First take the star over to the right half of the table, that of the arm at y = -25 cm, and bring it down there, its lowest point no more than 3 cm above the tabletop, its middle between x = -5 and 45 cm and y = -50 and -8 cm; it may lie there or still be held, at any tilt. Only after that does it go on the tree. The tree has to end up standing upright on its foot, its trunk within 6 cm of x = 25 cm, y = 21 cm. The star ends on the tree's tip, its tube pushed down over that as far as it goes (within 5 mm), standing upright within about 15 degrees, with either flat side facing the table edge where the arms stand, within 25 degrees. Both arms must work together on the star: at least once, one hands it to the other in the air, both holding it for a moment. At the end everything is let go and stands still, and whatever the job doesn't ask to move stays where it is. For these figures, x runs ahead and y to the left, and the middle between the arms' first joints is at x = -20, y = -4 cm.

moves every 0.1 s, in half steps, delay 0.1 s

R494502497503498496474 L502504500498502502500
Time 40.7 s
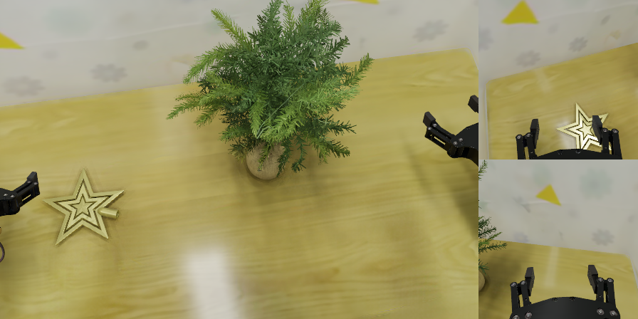C566 R575678352462526589592502539071e580671216 L416681328510559580599497489071e444673213

R491506492507494495474 L504508503496504501500
R481514482512486490483 L507516503489508504480
R474522475515482485500e530486473 L511522506484512507480
R469528470518480483500e534484472 L515526509480514508486
R468532467520478481500 L514530511478516508500
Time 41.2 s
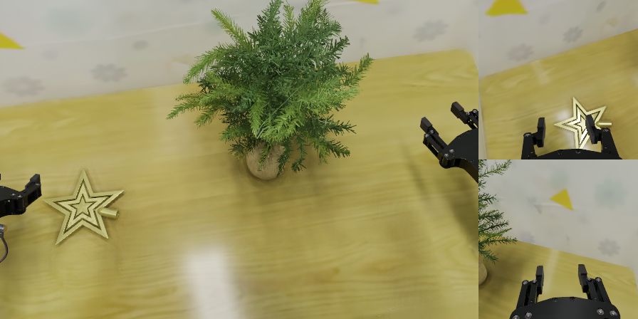C566 R571679349455519587587489547046e583669213 L418685328513567573599499483053e438671214

R468532467520478481500 L516532511478518510500
R467530469520478481500 L514532511478518510500
R467528469520478481500 L515532509478518510500
R467528469520478481500 L512532511478516510500
R467528469520478481500 L513532507478516510500
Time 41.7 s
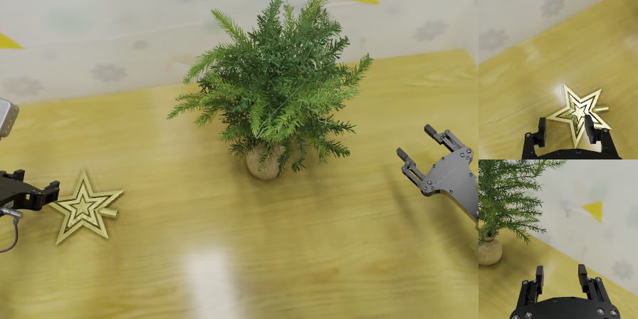C566 R562685342441511580573464559046e587667210 L422694330518581556595501468052e424665221

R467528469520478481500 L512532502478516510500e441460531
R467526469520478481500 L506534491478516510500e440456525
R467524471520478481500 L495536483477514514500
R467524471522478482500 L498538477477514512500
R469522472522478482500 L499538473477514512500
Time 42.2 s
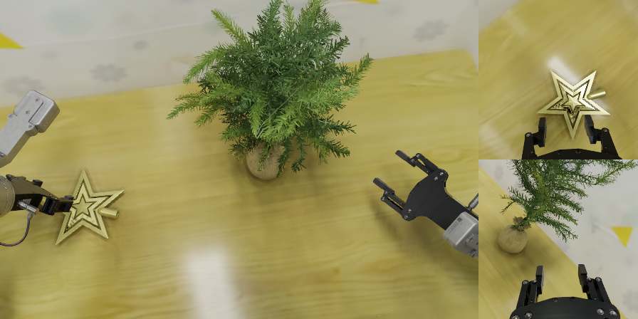C566 R553691333427507568552441562046e590667211 L425703328517592535589501455052e413657228

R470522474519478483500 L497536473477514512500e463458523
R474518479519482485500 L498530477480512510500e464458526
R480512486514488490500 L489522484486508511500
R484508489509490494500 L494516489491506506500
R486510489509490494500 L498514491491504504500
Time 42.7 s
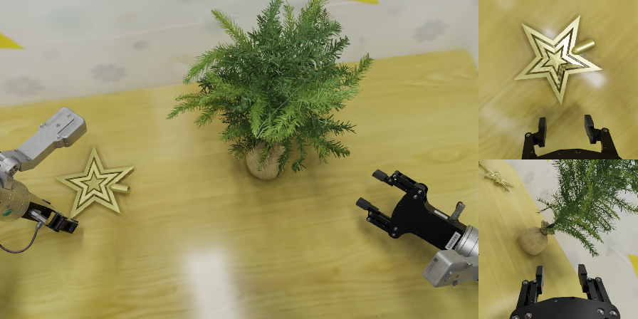C566 R546696327418507557534426558046e590667214 L426711322512598518584500446052e406649234

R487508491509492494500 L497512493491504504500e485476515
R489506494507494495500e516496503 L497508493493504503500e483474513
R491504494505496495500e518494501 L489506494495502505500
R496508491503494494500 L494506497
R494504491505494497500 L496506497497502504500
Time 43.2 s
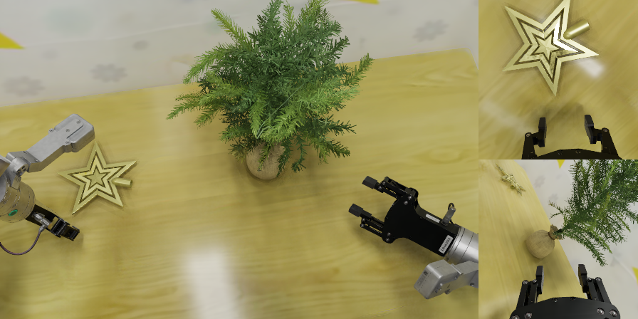C566 R543697325415508552526421555046e592667216 L425714320510599512582498443052e404645237

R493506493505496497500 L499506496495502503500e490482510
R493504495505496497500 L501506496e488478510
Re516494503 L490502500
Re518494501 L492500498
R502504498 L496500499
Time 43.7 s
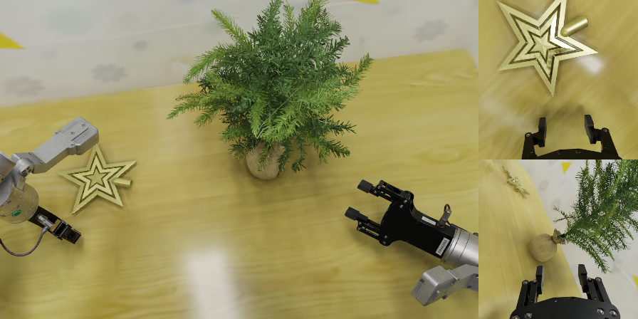C566 R542698324414508550523418553046e593667216 L426715320509599509582498443051e403643238

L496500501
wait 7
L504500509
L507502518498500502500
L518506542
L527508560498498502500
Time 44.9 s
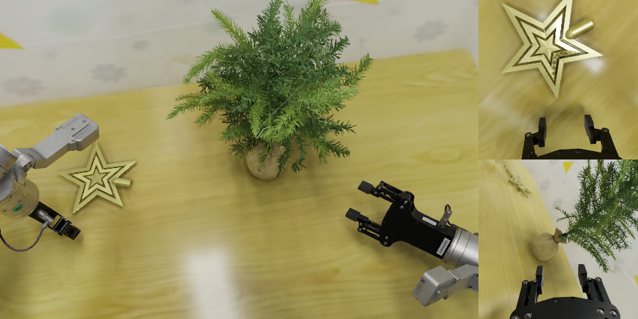C566 R542698324414509549522418553046e594667217 L425716322508599508582498443051e404643241

L531512563495496503500
L527516558493494503500
L519524538493494503500
L512530521495496503500
L505530505e513500515
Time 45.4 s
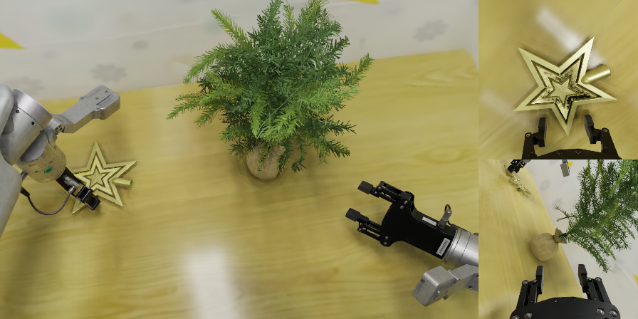C566 R542698324414509549522418553046e594667217 L430721335505600504585498447051e414643256

L506524501e507500507
L498514500
L502510500
L503510496
L503510494
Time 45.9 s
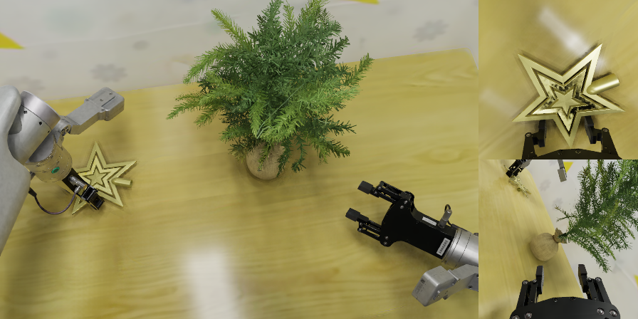C566 R542698324414509549522418553046e594667217 L431724336504600504585499447051e416643258

L503510493498500500460
L503510493498500500460
L506510491496500497461
L508508491498500498470
L508508491498500500470
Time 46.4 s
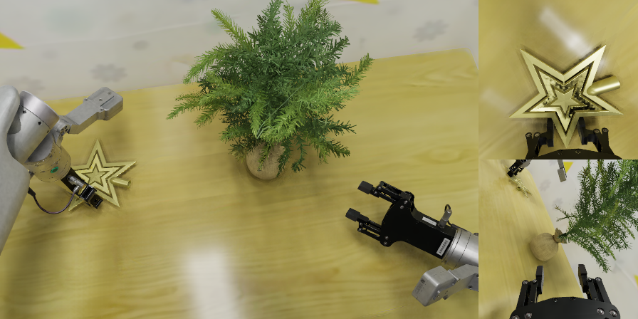C566 R542698324414509549522418553046e594667217 L430724336504600505585499447031e416643258

L508508491498500500470
L506500491496504497490
L506492491496508497490
L502474492498512500490
L498456498502516500490
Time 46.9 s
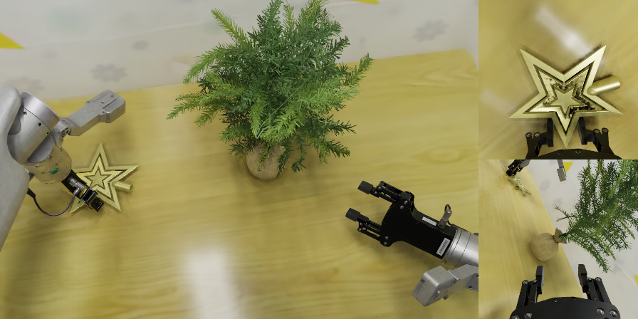C566 R542698324414509549522418553046e594667217 L431723335505600503583497444031e415642258

L495458505502514502490
L495468503502510502490
L499482504
L497492504e491486502
L499496504e493488503
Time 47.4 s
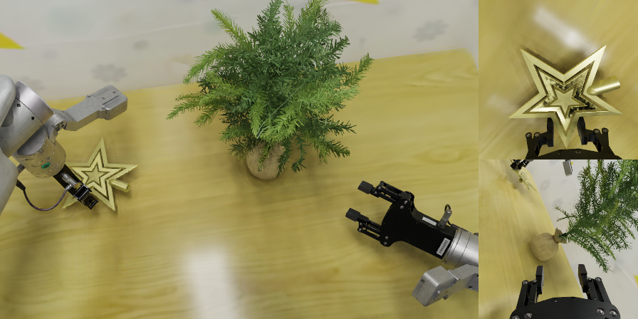C566 R542698324414509549522418553046e594667217 L431717334505600502578498437031e411638258

L493494505
L497496504
L497496504
hold
hold
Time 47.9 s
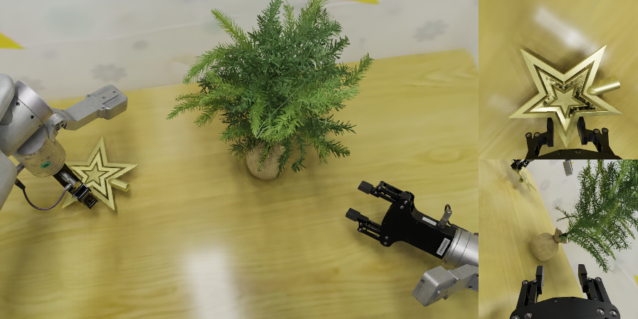C566 R542698324414509549522418553046e594667217 L431717335504600503578498437031e410636258

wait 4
R496500499 L500498498500506500490
R490500498502498498500 L502496498500510500490
R481500494507496497500 L502492498500522498490
R471496494511492498500e503500507 L505488497500532498490
R462492495515490497500e502502511 L503484496500536498490
R457498490518488493500 L505484497502538498490e482462507
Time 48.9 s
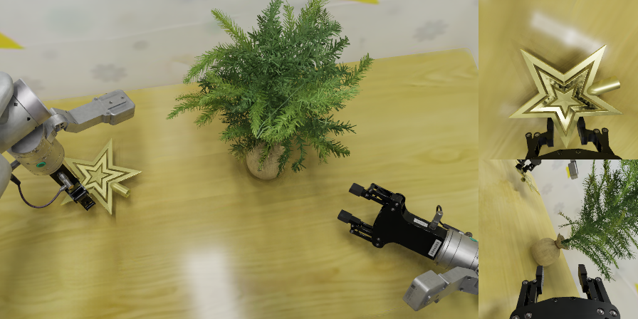C566 R538699323412508547519415550046e593667217 L432715334507600502565497424031e409633258

R451496491517488495500 L503484496502538498490e482460507
R446492494517490495500e488506512 L498482498502538500490
R445496498517490495500e495504513 L503484496500538500490
R442502493515488495500 L503484496500538498490
R439502498515492497500 L505484497500538498490
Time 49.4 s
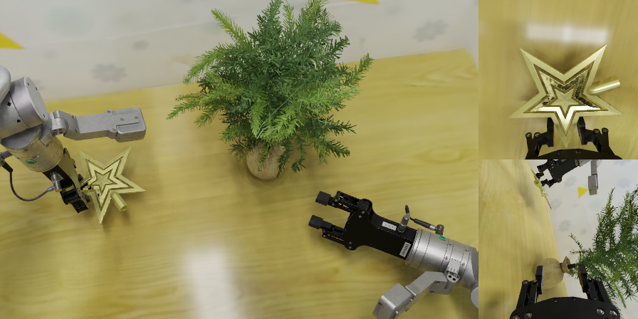C566 R526699320408508539508408538046e590669220 L433711333509600501534498406031e406626259

R433502499513494496500e487506514 L503484496502538498490e492466509
R431502501513494498500e504502519 L507486495502538498490e492462509
R435510498513492494500 L500484498502538500490
R435510502511492496500 L509490496502538500490
R430506503511494496500e504502531 L513494494504538501490
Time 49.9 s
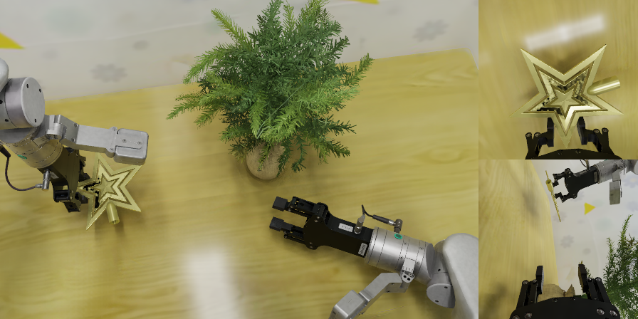C566 R510702320406508534502404528046e586671224 L435707332511599499499499400031e404620261

R433504501513494496500e514500533 L520498490506538499490
R440508493515490495500 L520500490506536499490e494476501
R442502493515490495500 L520500492506538499490e495474503
R443498491517490495500 L518498493508538500490
R443494487519488496500e503500529 L520500492508538500490
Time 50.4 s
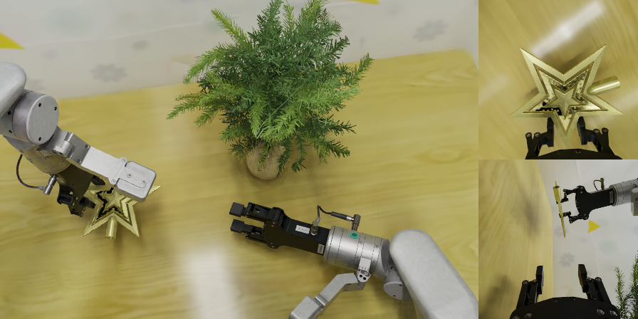C566 R494704318405508529496401515046e586671230 L440707330512599501465505406031e404616261

R446494485517488495500e506498532 L520500490506538499490
R452494485520488494500 L522500492506538499490
R454494485519488496500 L522500492506538499490e501480506
R461494488515490497500 L522500492506536499490e501480506
R465494491513492496500 L522498492506538499490
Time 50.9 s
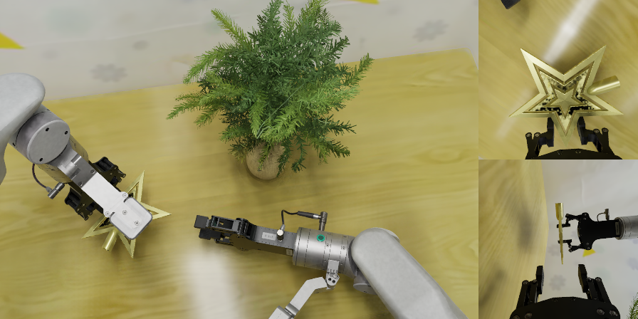C566 R482703314402509520491400499046e585671236 L446707328514599502436511424031e403614261

R474494495509494498500 L534498490506532499490
R482494497 L545498490504522499490
R490496500 L534498494502512498490
R494498501 L527498495
L529498495
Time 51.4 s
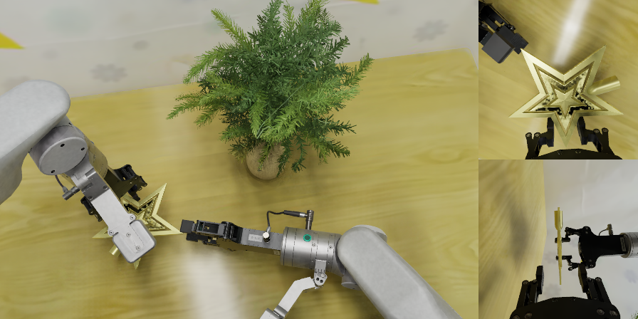C566 R477703313402509517489401494046e584672238 L453706326516599503422514439031e404613262

L534498494e511490514
L527498495e510486514
L519498498
L515498497
L515498497
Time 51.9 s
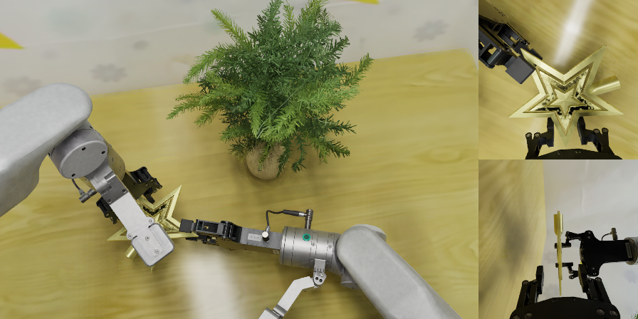C566 R477703313402509517489401494046e584672238 L459706325516599504422514439031e405611264

L515498499
L515498499
L515498497
L513498498
L508500500e506488509
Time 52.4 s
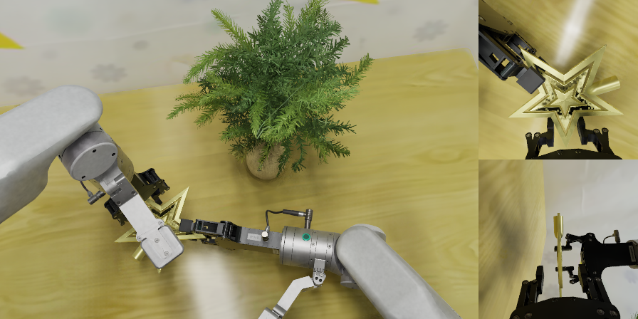C566 R477703313402509517489401494046e584672238 L462706324516599504422514439031e406611265

L504500501e505488507
hold
hold
hold
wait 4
R500500500502500500460
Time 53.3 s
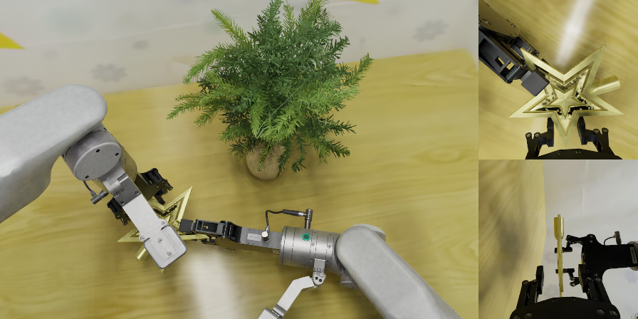C566 R477703313402509517489401494046e584672238 L463705324516599504422515439031e407610266

R500500500502500500460
R500498498500500500467
R502498500500500500487
hold
hold
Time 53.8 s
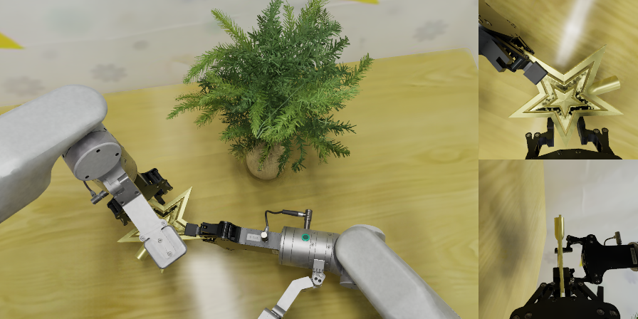C566 R477703313402509517489401493005e584672238 L463705324516599503422515439031e407610266

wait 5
L498500500500502500517
L498500500500502500517
L500500500500500500515
hold
hold
hold
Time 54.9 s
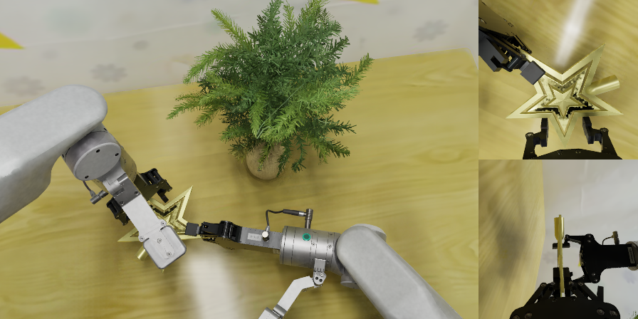C566 R477702313402509517490401493005e584672238 L463706324515599503422514440046e406610266

hold
L502486500498498498500
R502502500 L504474503499494494500
R525506499501504496497 L508470512499488484500
R547510499503506493497 L511474516496482477500
R565512498504508491497 L510490522494482477500
R572514498504510489497 L512504521494484478500
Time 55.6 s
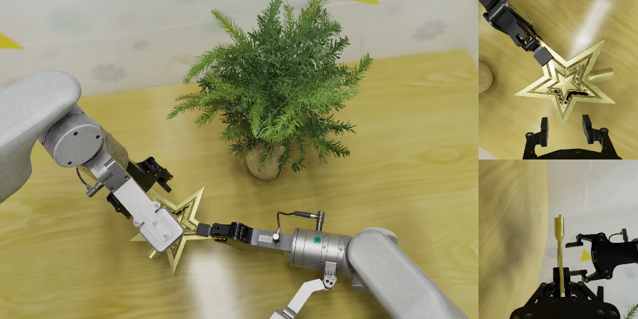C566 R483703313403512520486401492005e588671235 L465700326528596503430522432046e405609264

R574516496505510487497 L515510519496484479500
R574510494503510486497 L519510520496486479500
R576506494503510486497 L515510519494486478500
R577504492504510489497 L517510519496486479500
R546504493502506492497 L510508512498492489500
